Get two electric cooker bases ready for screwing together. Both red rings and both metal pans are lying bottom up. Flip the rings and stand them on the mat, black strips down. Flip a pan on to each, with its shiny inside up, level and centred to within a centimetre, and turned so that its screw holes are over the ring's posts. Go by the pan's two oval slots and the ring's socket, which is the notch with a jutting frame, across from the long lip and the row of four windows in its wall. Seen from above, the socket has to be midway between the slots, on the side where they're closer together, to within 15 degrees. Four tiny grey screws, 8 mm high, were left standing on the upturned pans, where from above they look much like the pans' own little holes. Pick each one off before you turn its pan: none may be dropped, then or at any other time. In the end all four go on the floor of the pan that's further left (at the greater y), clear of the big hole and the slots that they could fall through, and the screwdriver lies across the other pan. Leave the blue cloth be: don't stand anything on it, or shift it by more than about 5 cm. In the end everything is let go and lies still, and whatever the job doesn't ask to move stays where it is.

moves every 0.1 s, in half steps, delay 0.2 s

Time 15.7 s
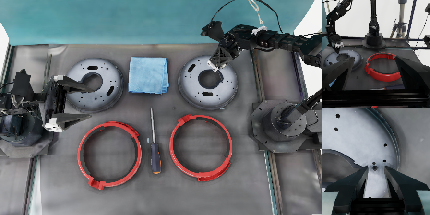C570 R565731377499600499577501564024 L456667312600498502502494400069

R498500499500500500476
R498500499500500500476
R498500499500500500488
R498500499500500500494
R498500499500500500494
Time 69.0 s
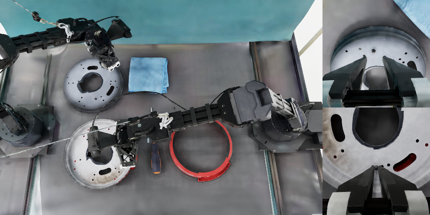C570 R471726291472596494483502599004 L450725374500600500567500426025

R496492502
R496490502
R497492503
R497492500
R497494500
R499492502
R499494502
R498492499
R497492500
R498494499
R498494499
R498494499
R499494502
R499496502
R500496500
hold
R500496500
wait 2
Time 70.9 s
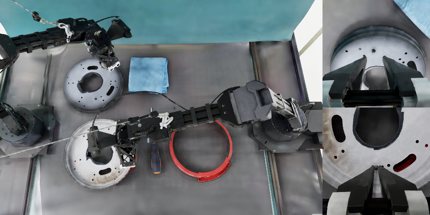C570 R471725291472596493483502599004 L450725374500600500567500426025

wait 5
R500502500
R500504500
R500508500
R502512501
R502514501
R503516503
R503512503
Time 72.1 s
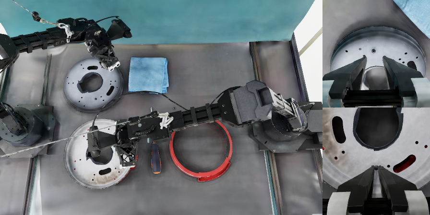C570 R470725291471595493483502599004 L450725374500600500567500426025

R503510503
R502510504501500498514
R503510503501500498514
R504510501501500498511
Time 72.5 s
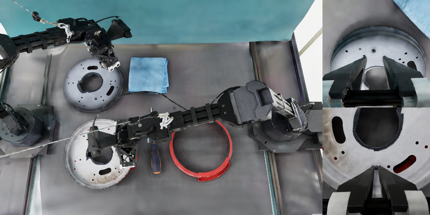C570 R470726291471595493483502599005 L450725374500600500567500426025

R502508504
R502508501
R502506501
R502506501
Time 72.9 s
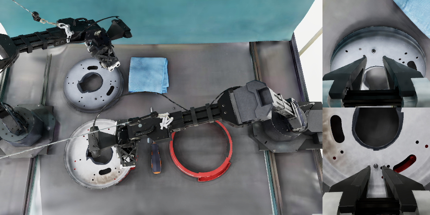C570 R470726291471595494483501599016 L450725374500600500567500426025

R500498500
R500490500
R501466498
R498440499
R499414502
R499396504498504506500
R520404526499512507508
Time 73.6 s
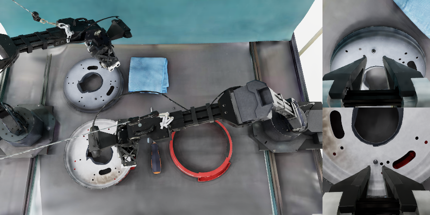C570 R472724292474596494483501599016 L450725374500600500567500426025

R542422547501520508508
R575454579501530508500
R596480598501536508500
R611510608501540508500
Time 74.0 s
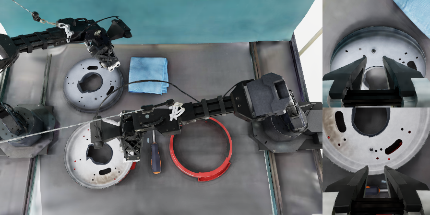C570 R477711296471596496490501599024 L450725374500600500567500426025

R614528610501542508500
R615552606501542506500
R612566600499540502500
R604576594498538499500
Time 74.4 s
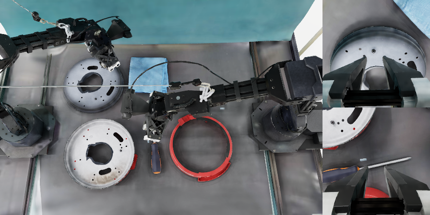C570 R496713314467594504514501599024 L450725374500600500567500426025

R596576588498536499500
R575572566500528497500
R556566548500522497500
R531548525500512497500
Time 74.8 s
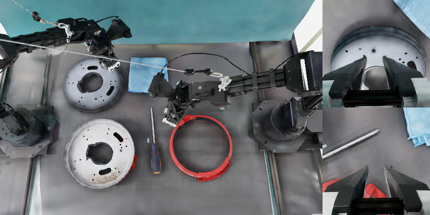C570 R513725330468594511536502593024 L450725374500600500567500426025

R518538512500506497500
R509530505
R507526503
R509522502499502494500
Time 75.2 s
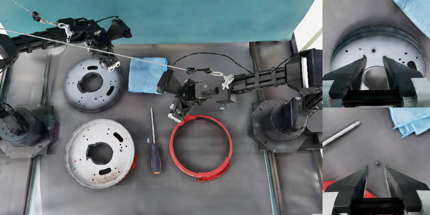C570 R518730334467594513542502591024 L450725374500600500567500426025

R509520502499502494500
R509520502499502494500
R506520502
R504516501
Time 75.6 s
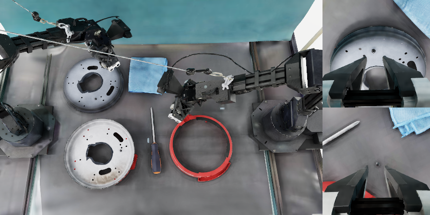C570 R518731334467594513542502591024 L450725374500600500567500426025

R503510503
R502504501
hold
hold
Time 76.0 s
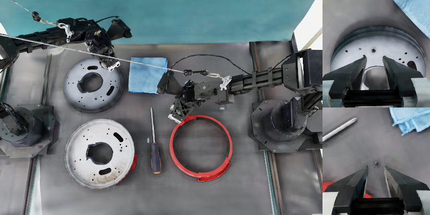C570 R518733334469594513543502590024 L450725374500600500567500426025

hold
R500504500
R500508500
R497516500
R497524503
R497524503
R500522503
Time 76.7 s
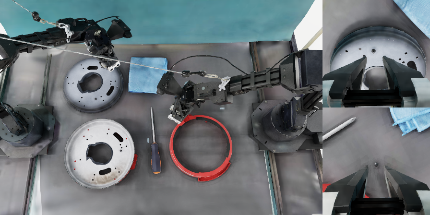C570 R518735334470594513543501590024 L450725374500600500567500426025

R500514500
R500510500
R500504497
R500502497
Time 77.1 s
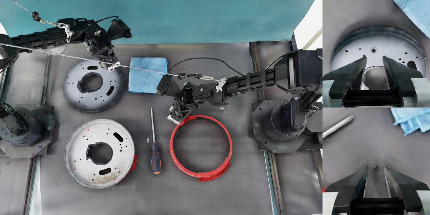C570 R518738335470594513543501590024 L450725374500600500567500426025

hold
hold
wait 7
R502500501498500499476
R502502501498500499476
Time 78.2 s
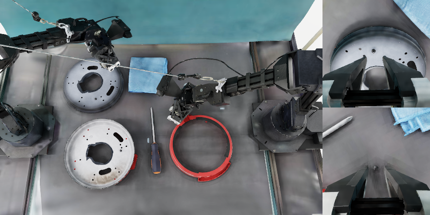C570 R518739335470594513543501590024 L450725374500600500567500426025

R500500500500500500488
hold
hold
hold
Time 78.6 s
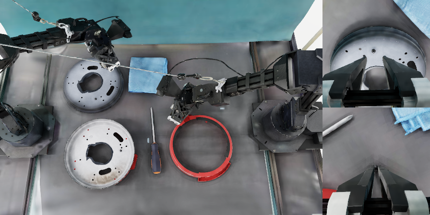C570 R518739335470595513543502590004 L450725374500600500567500426025

R500490500
R498482499
R494462495499498502497
R486440492
R462420474501490508497
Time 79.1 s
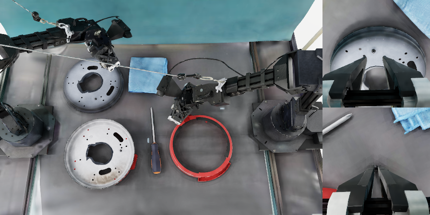C570 R519739334471595513543501590004 L450725374500600500567500426025

R443410456504486511497
R418406426504478511497
R402402408501474511497
R389408395501472508497
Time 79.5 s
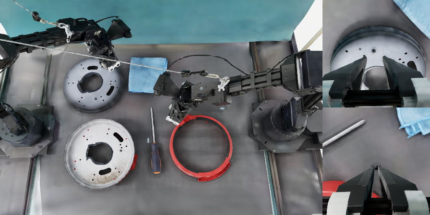C570 R515729330470595512539501592004 L450725374501600500567500426025

R384424389500472503497
R382442382500472500497
R379450379500472500497
R382464379500476500497
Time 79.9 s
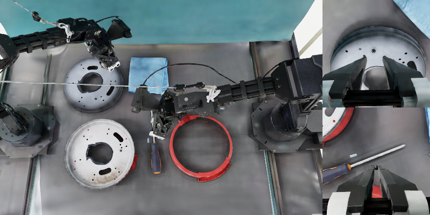C570 R498716313467594507525501597004 L450725374501600500567500426025

R385470381499478502497
R405486401499482502497
R420494418497484503497
R447514447499490504497
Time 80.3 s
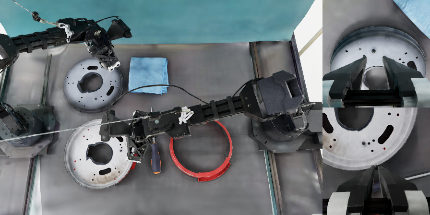C570 R479714294469595503511501599004 L450725374501600500567500426025

R467528468498494506497
R481534482498496506497
R483528489498498509497
R493518492498498506497
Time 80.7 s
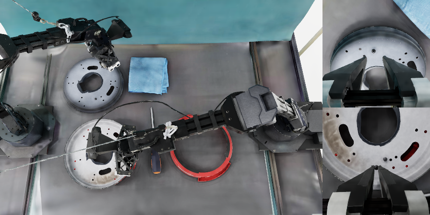C570 R471721286470595501506501600004 L450725374501600500567500426025

R498510493
R497496495
R495490496
R497486495
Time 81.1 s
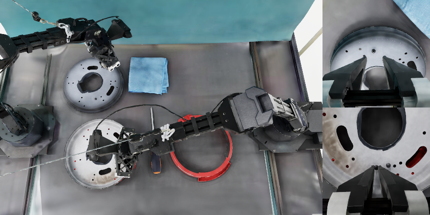C570 R470726285469595500505502600004 L450725374501600500567500426025

R497484495
R497484495
R495484496
R497484495
R495482496
R497486495
R497486495
R495486496
R497488497
R496486499
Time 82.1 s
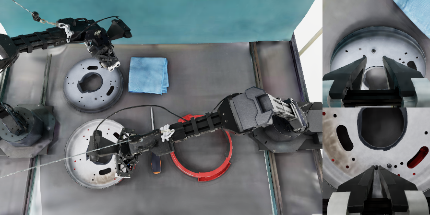C570 R470727285469595500505502600004 L450725374500600500567500426025

R497488497
R497490500
R499496502
hold
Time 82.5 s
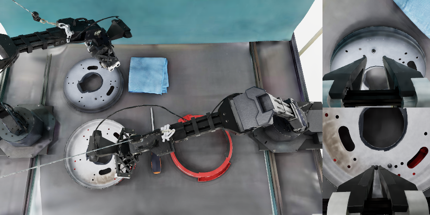C570 R470726285468595500505502600004 L450725374500600500567500426025

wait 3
R500502500 L500504500
R499504502 L500510500
R500508500 L500518503
R501514498 L497528500
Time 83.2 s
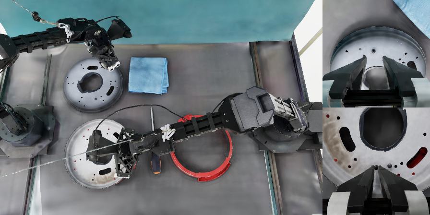C570 R470725285467595500505502600004 L450725374501600500567500426025

R500514500 L496530499
R503518503 L493530499
R504516501 L493526497
R506518502 L491522495
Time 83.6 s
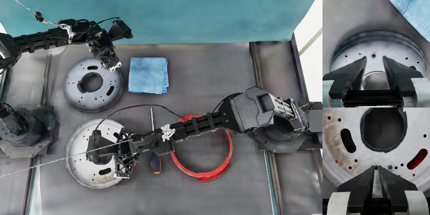C570 R469725284466594499505503600004 L451728375502600501567500426025

R506518502503500497514 L491516495
R506518502503500497514 L491512495
R506518502501502496511 L489512494
R507518501 L489512494
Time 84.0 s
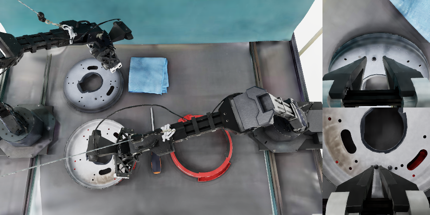C570 R469725285466594499505502600011 L451730375502600501567500426025

R506516499 L491512492
R504514501 L494510495
R504512498 L497504497
R503504500
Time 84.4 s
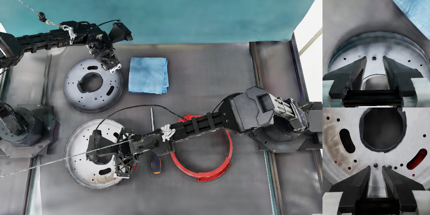C570 R469725285466594500505502600016 L451731375501600501567500426025

R502496501
R500472500
R498452499
R497426497
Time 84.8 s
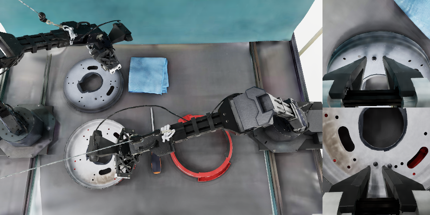C570 R470726285468595500505502600016 L450731375501600500567500426025

R497406495
R516404493495504503536
R536408488492510504536
R573434482487520497523
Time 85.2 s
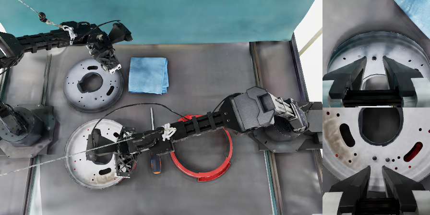C570 R472721285471596501506501600016 L450731375501600500567500426025

R606458477482526491505
R628478475481530485500
R639488474481532485500
R645502473483534483500
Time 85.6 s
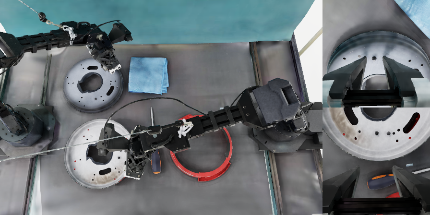C570 R486712282476597497520508598051 L450731375501600500567500426025

R645510473484534482500
R635518476487530482500
R623522478491526482500
R591526486493520487500
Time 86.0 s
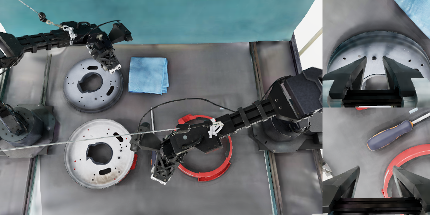C570 R510713277486599491542514590052 L450731375501600500567500426025

R566528489495514491500
R535526495497508495500
R517522498
R506510499
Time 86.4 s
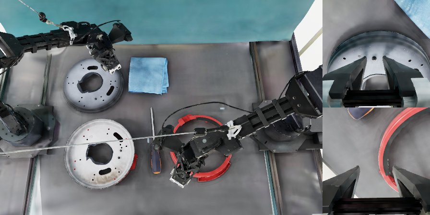C570 R525718274493599488553514583052 L450731375501600500567500426025

R503506500
hold
hold
hold
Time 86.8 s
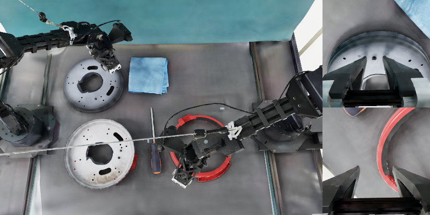C570 R527720274493599488554514583052 L450731375501600500567500426025

hold
L499502502500500500476
L500502500500498500476
L500502500500500500488
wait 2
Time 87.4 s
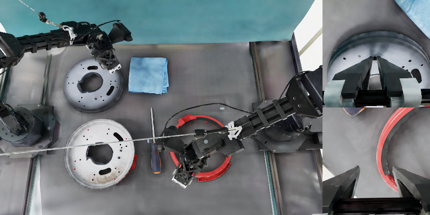C570 R527720274493599488554514583052 L450731375501600500567500426005

hold
L500490500
L499484502
L499464494
L505444491503502500496
L509426466507510495496
L511418445508516491496
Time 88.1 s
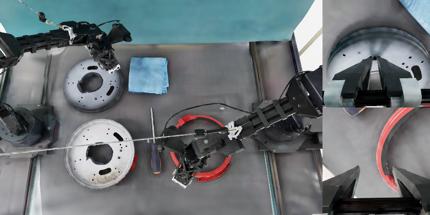C570 R527720274493599488554514583052 L449730374499600498567500426005

L512420402509528489496
L506426374508534491496
L504438352505544491496
L503450343503548493496
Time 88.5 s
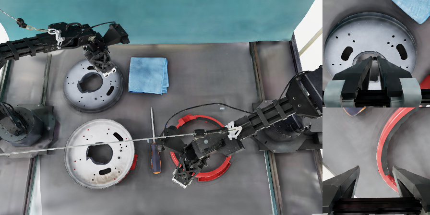C570 R527720274493599488554514583052 L450718363503600502560500420005

L501468336503554497496
L499482335500558500496
L497498338498560506496
L496506345498558509496
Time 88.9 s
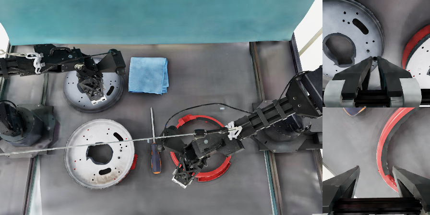C570 R527720274493599488554514583052 L450710336507600502533500406005

L496518374500550510496
L496528397500540510496
L497548436501526508496
L499562466501514506496
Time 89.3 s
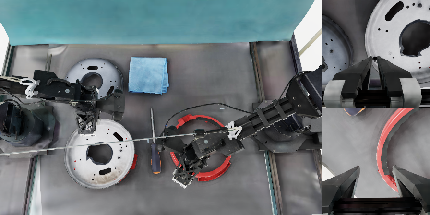C570 R527720274493599488554514583052 L450711311503600500501500400005

L500564484
L501560493
L498544493
L499530494
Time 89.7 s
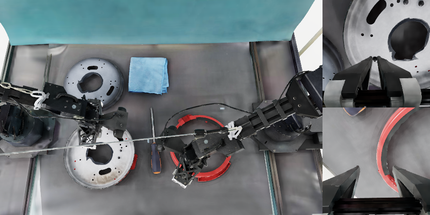C570 R527720274493599488554514583052 L450721306501600500493500400005

L499516494
L498508496
L498504496
L497504495
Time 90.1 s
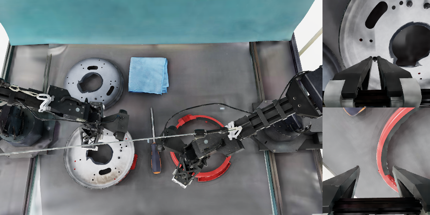C570 R527720274493599488554514583052 L450725306501600500493500400005

L499504494
L499504494
L499502494
hold
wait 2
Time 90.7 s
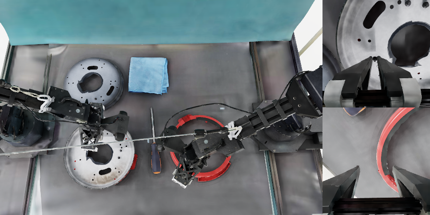C570 R527720274493599488554514583052 L450725305500600500492500400005

hold
L500502500
L500504500
L500508500
L499510502
L499510502
L499508502
L499506502
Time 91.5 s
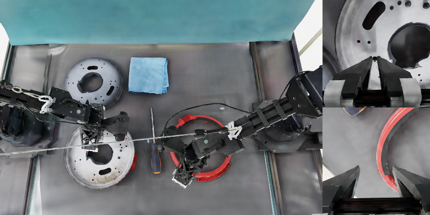C570 R527720274493599488554514583052 L450726305500600500492500400005

hold
L499502502500500500514
L499502502500500500513
L499502502500500500510
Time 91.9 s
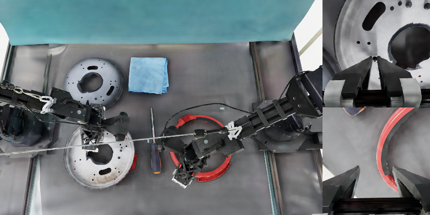C570 R527720274493599488554514583052 L450727305500600500492500400006

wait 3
L499494502
L500486503
L500466503
L504446501
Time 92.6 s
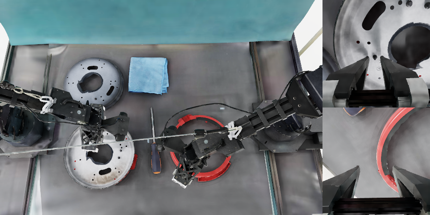C570 R527720274493599488554514583052 L449727305499600500492500400017

L509424502499498494500
L512412504499498492500
L508416522498490486508
L503424541499482482508
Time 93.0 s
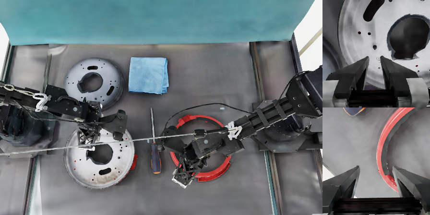C570 R527720274493599488554514583052 L448720305498600500492500400017

L500446577500466477505
L492466602502456478500
L483504623500448490500
L475534626500446500500
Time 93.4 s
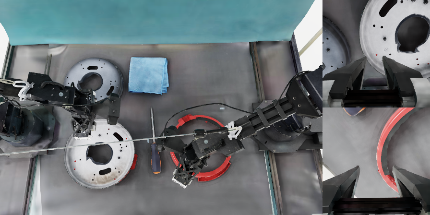C570 R527720274493599488554514583052 L447710313507600500504500400024

L475556614497450510500
L476566599494458513500
L483562571494470513500
L488556550494478511500
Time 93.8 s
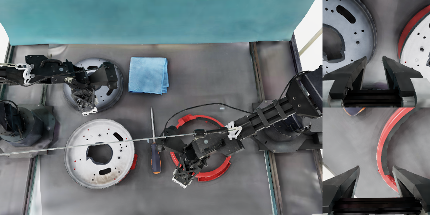C570 R527720274493599488554514583052 L444715334506600502534500406024

L496542525498490506500
L498530512
L498514506
L497506503
